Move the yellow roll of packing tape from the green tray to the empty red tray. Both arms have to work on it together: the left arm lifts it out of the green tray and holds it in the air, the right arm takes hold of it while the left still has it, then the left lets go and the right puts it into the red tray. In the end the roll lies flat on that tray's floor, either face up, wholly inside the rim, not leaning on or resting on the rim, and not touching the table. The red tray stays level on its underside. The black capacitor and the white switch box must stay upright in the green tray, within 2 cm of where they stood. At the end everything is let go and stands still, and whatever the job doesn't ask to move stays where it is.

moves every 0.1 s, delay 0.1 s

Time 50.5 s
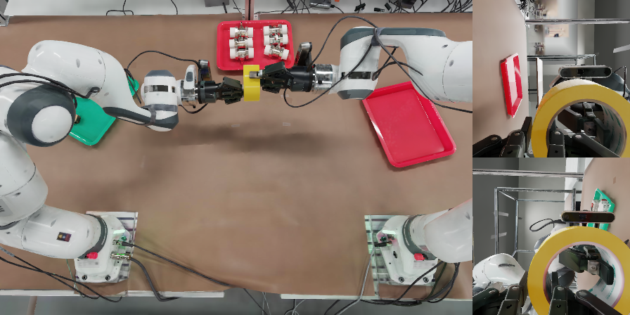C571 R504684375400499504499600501025e619603298 L507706378600500500500400500019e393614317

R500499498 L501498498
R500499498 L501498498
R500499498 L501498498
R500498498 L501498498
R500498498 L501498498
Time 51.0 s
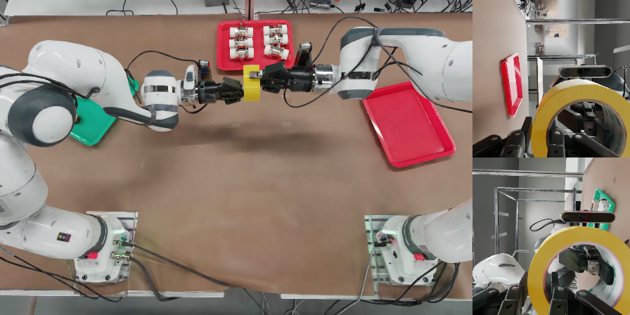C571 R504684375400499504499600500025e619603299 L507706378600500500500400500019e393614317

R500498498 L501497498
R500498498 L501497498
R500498498 L501497498
R500498498 L501497498
R500498498 L501497498
R500498498 L501497498501501500533
R500498498 L500498499501501500533
R500499498 L500498499501501500533
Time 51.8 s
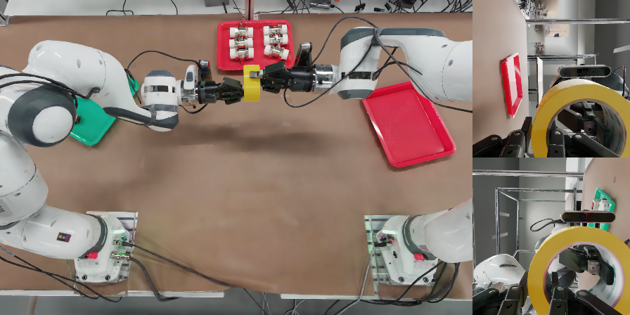C571 R504684375400498504498600499023e619603299 L508706378600500500500400500023e394614317

R500500499501500499480 L499500499501501500525
R502500502502501499480 L495503500500500501513
R503499503503501499480 L492506501
R503498503503501499490 L491507502
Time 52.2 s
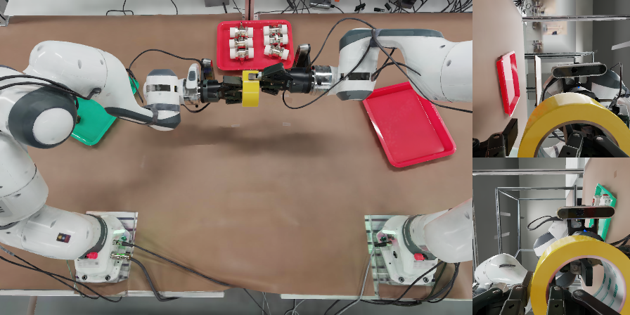C571 R503684374400498503497600497019e619604299 L510704377600499499499400499052e394614317

R503498503503501499490 L491507502
R503498503503501499490 L491507502
R503498503503501499490 L491507502
R503498503503501499490 L491507502
R503498503503501499490 L491507501
R503498503503501499490 L493506500
R507499503503501499490 L492505498
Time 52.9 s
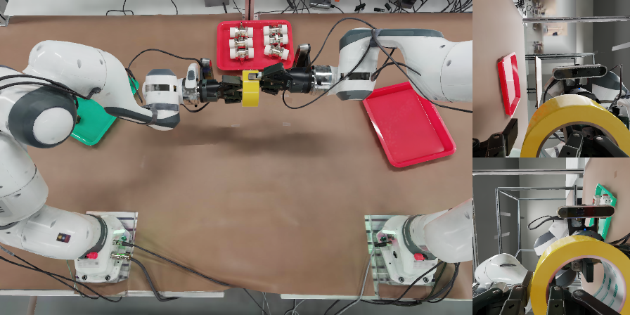C571 R503684374400497503497600497019e619604299 L509704378600500499500400499052e394614317

R512499502502501499490 L492505497
R522500501 L486504497
R531500498 L481504497
R548500494 L474502496
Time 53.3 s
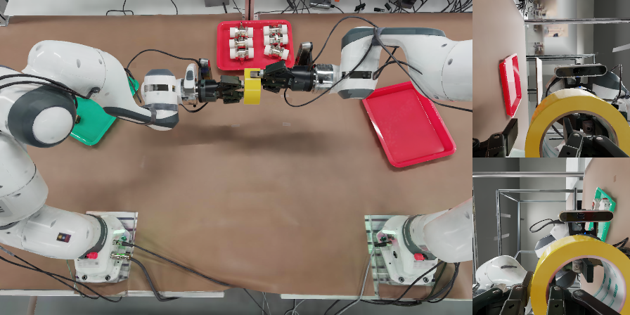C571 R505684376400498504498600498019e620603299 L507705379600500500500400500052e393614317

R561499491501499498490 L468501494
R578500489501499492490 L464499492
R589500487500499487490 L462499491
R593499485499500480490 L463498490
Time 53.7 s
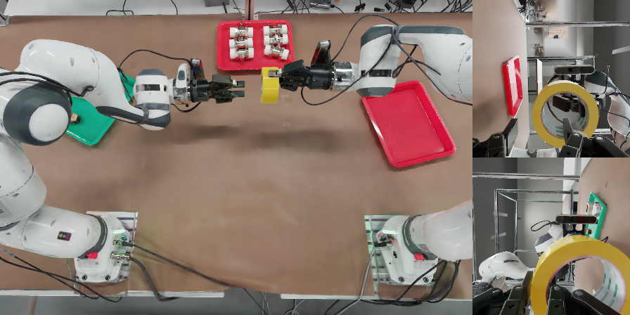C571 R522686377400502503502600500019e624601296 L500706380600500501500400500052e391613317

R592498483498500475490 L464499489
R589500483498500470490 L468499489
R587504484499501468490 L471499489
R585507486499502467490 L478499490
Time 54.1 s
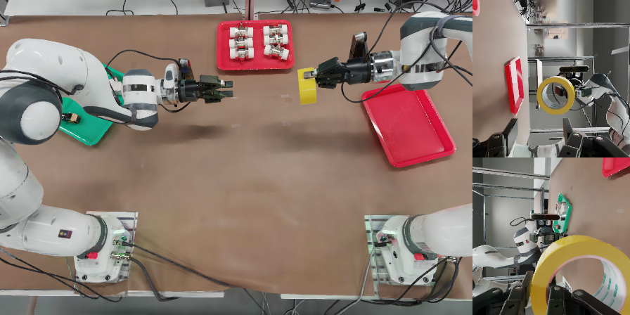C571 R549688376404527501527596500019e631596283 L490706380600500501500400500052e387611315

R584511488499502468490 L484499490
R584515489499503468490 L490499490
R584518491500503468490 L493499490
R583521492500503468490 L495499491
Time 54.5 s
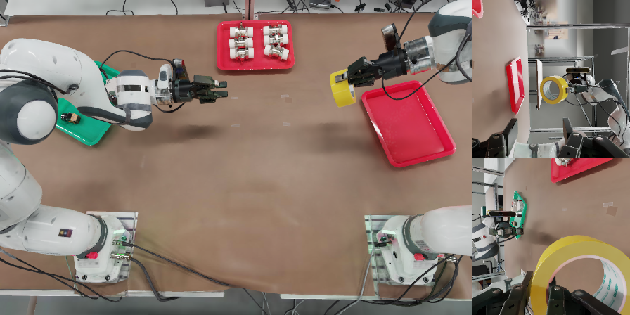C571 R575691374418557500557582500019e634593269 L486706380600500501500400500052e386610315

R583523493500502469490 L495499491
R582525493500502469490 L495499493
R581527494500502469490 L496499494
R579531494501502468490 L496499495
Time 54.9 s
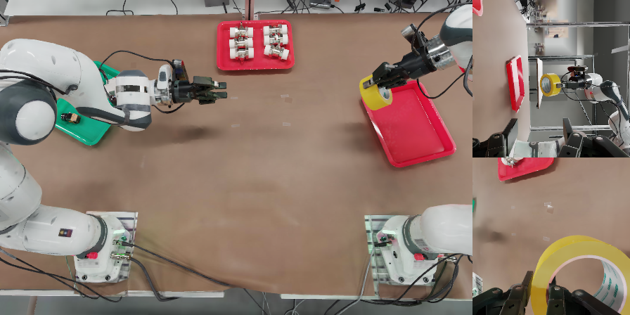C571 R600699372441581500581559500019e635593264 L486706379600500500500400500052e386610314

R577534494501502468490 L496499495
R573539494501502468490 L497499496
R571543494501502468490 L498499498
R567552495501501470490 L499500498
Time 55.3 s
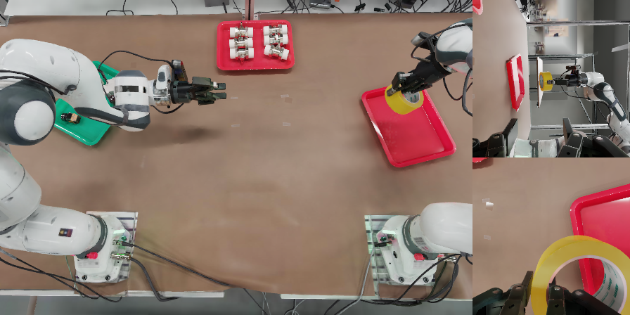C571 R624709371470596500596530499019e634593264 L485705378600500500500400500052e385609314

R564561496501501473490
R551567498501500481490
R541569500500500488490
R527563501500500494490
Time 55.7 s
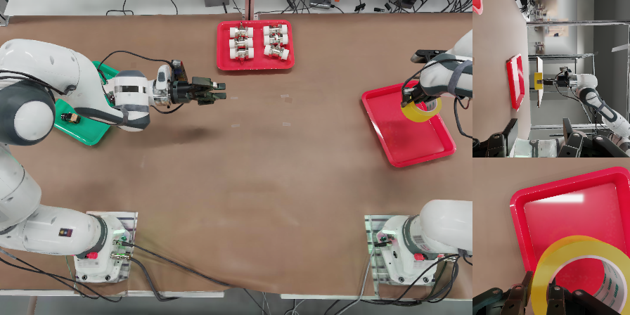C571 R643725369496600500600504499019e635593270 L485705378600500500500400500052e385609314

R519557502
R511546503
R506537502
R504525501
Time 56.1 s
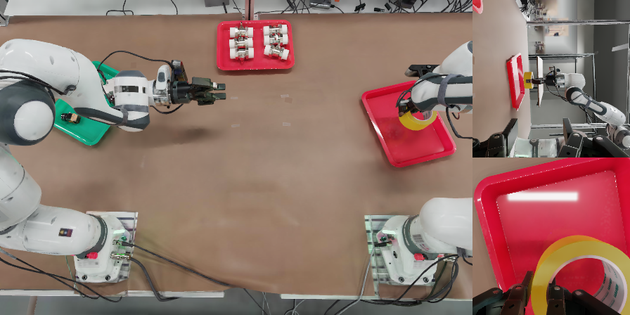C571 R649742369499600500600501499019e639596283 L485706378600500499500400500052e385609314

R503516501
R503508502
R503503502
R503501502
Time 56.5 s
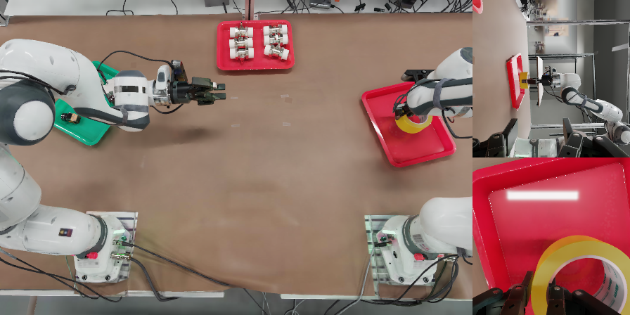C571 R649747369499600499600501499019e640597288 L485706378600500499500400500052e385609314

R503501502
R503501502
R503501502
R502502501
R502502500
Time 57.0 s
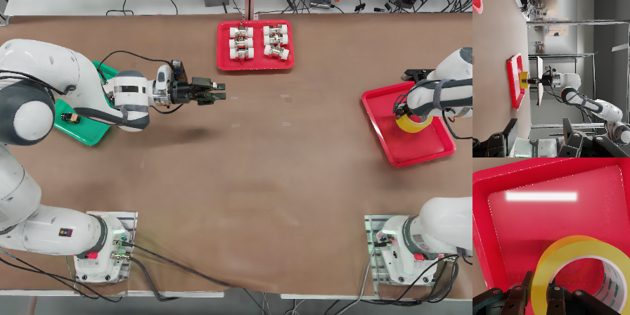C571 R649747369500600500600500499019e640597288 L485705378600500499500400500052e385609314

R501502499
R501502499
R500502499
R500502499
R500502499
R500502499
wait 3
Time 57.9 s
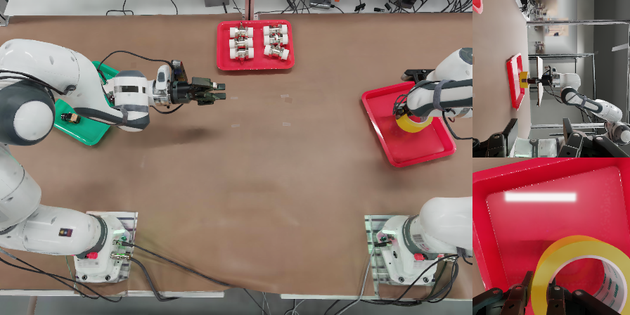C571 R649747370500600500600500499019e640597289 L485705377600500499500400500052e385609314

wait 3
R500502499
R500505499
R500507499
R500509499
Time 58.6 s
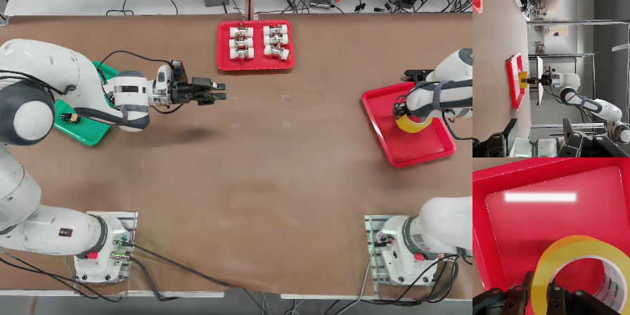C571 R649748370500600500600500499019e641598289 L485705377600500499500400500052e385609314

R500510499
R500509499
R500509499
R500509500
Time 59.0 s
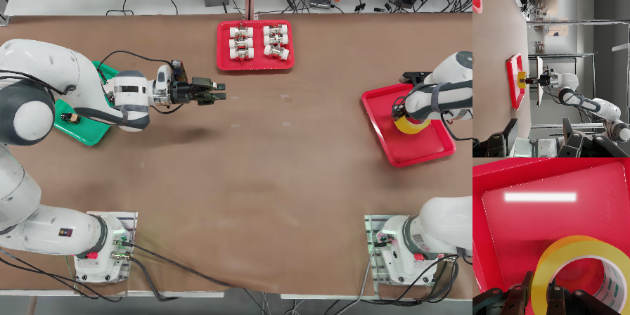C571 R649751369500600500600500499019e641598291 L485705377600500499500400500052e385609314

R500508500
R500509500
R500509500
R500509500
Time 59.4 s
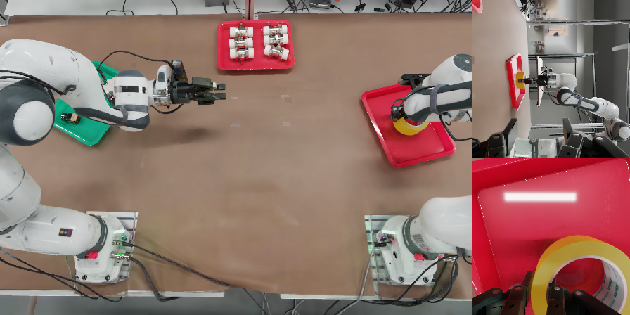C571 R649753369500600500600500499019e642599294 L485705377600500499500400500052e385609314

R499509501
R499509501
R499508501
R499509501
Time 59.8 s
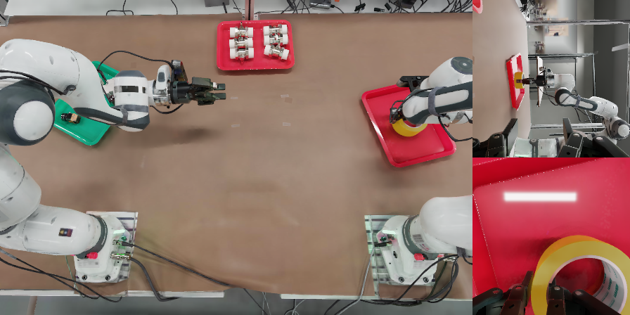C571 R650756369500600500600500499019e643600296 L485705377600500499500400500052e385609314

R499509502
R499508502
R499509502
R500500500
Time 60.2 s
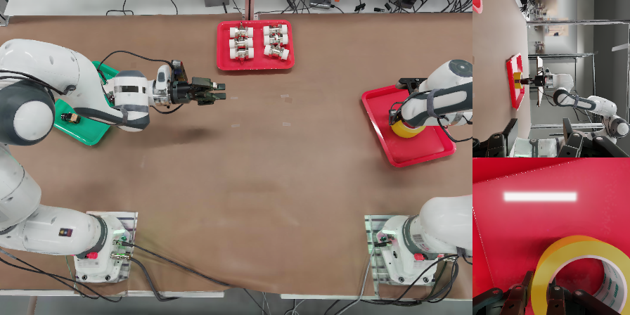C571 R650758369500600501600500498019e644601298 L485705377600500499500400500052e385609314

hold
hold
hold
R500500500500500500532
R500500500500500500532
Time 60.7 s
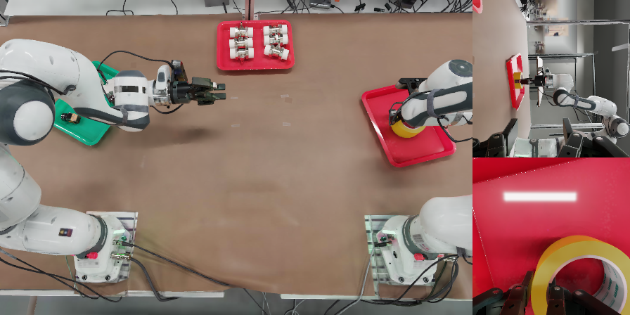C571 R650758369500600501600500498019e644601298 L485705377600500499500400500052e385609314

R500500500500500500532
R499500500500500500525
R498500499500500500514
R497500499
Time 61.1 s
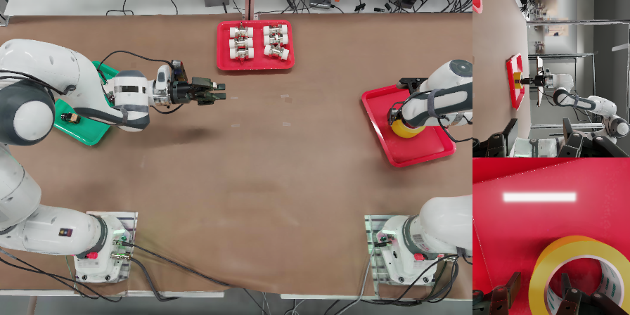C571 R650758369500600501600500498050e644601298 L485705377600500499500400500052e385609314

R497500499
R497500499
R497500499
R498500499
R498500499
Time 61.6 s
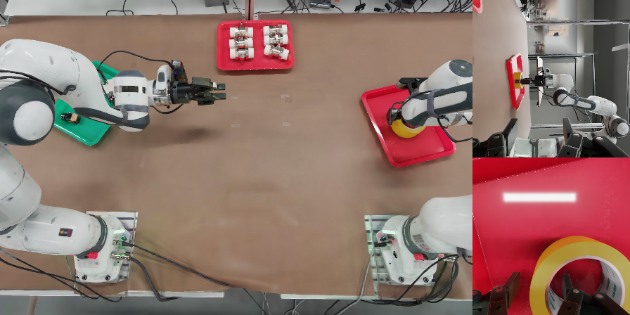C571 R650758369501600501600499498052e644601298 L485705377600500499500400500052e385609314

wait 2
R500498499
R500495499
R500487499
R500480499
R500469499
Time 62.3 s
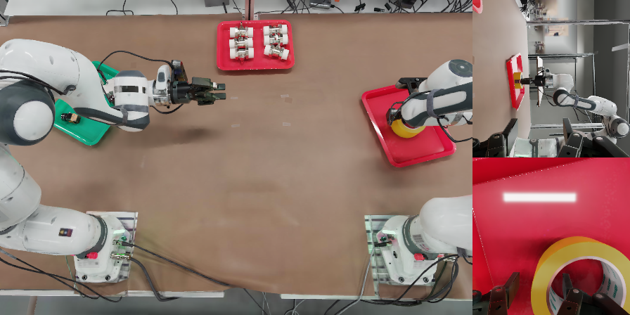C571 R650758369501600501600499499052e643601297 L485705377600500499500400500052e385609314

R499460497
R498454495
R497450494
R497451493
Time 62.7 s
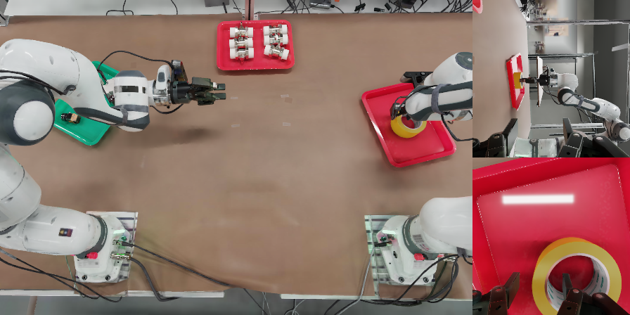C571 R650749370502600502600498497052e641598290 L485705377600500499500400500052e385609314

R497453493498498502500
R497458492498497502500
R496463493498497502500
R495471495499498502500
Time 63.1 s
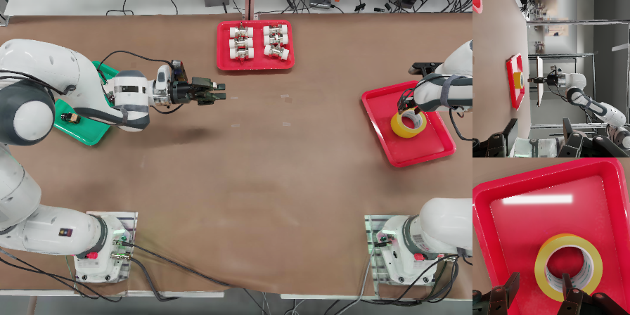C571 R651737370502600502600498496052e638595280 L485705377600500499500400500052e385609314

R494478496499498502500
R494486496499498502500
R494491496498498503500
R494494495498498503500
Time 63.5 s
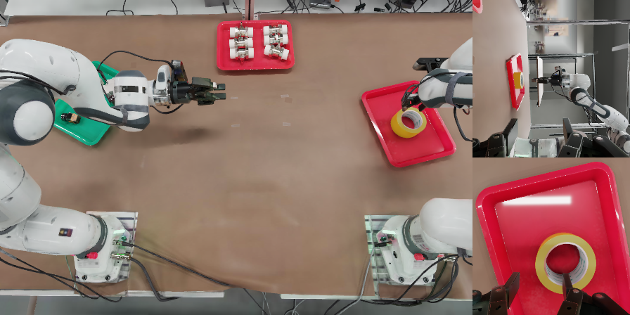C571 R651732370503600502600497496052e637594275 L485705377600500499500400500052e385609314

R495494495498498503500
R495494496498497503500
R495494496498497502500
R495494496498498502500
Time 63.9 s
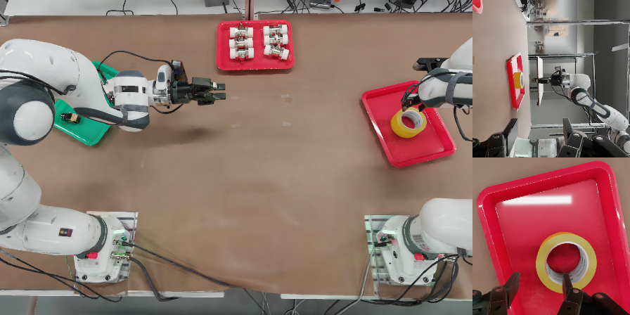C571 R651732370502600502600498496052e637594275 L485705377600500499500400500052e385609314

R495494496498498502500
R495494496498498502500
R495494497498498502500
R495494497498498502500
R495494497498498502500
R495494497498498502500
R495494497498498502500
R496493498499498502500
R498494499
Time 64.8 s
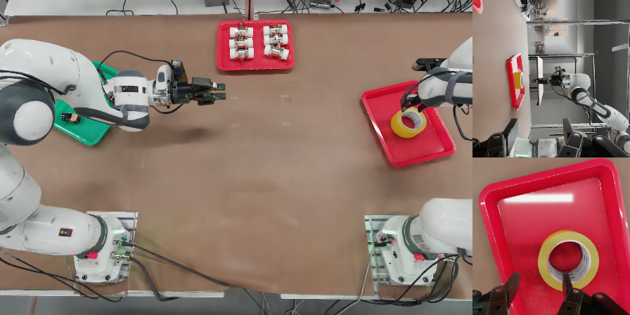C571 R650732369501600501600499497052e636594275 L485705377600500499500400500052e385609314

R501496499
R502498499
R502499499
R502499499
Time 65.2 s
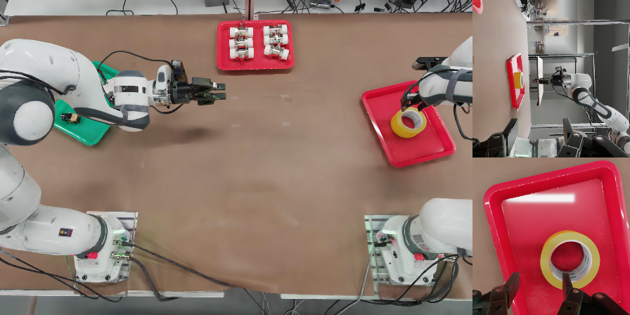C571 R649731369501600501600499498052e636593274 L485705377600500499500400500052e385609314

R501499499
R502499499
R502499499
R502500499
R502500499
R502500499
R502500499
R502500499
R502500499
hold
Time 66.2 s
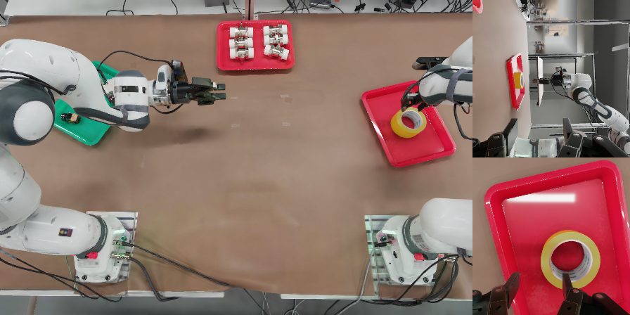C571 R649731369500600500600500499052e636593274 L485705377600500499500400500052e385609314

hold
hold
hold
hold
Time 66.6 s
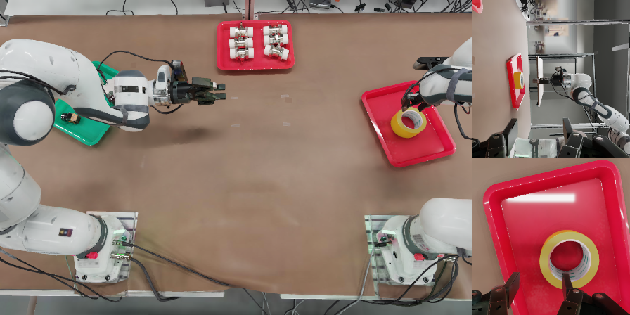C571 R650731369500600500600500498052e636593274 L485705377600500499500400500052e385609314

hold
hold
hold
hold
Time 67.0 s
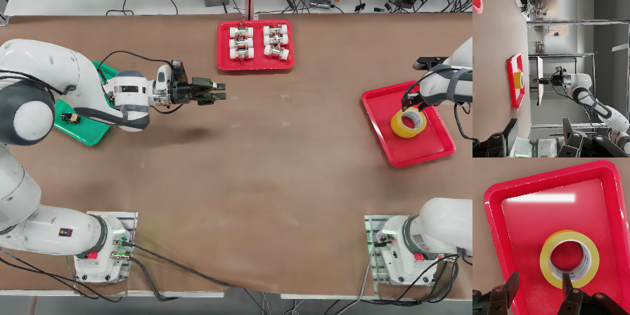C571 R650731369500600500600500499052e636593274 L485705377600500499500400500052e385609314

done
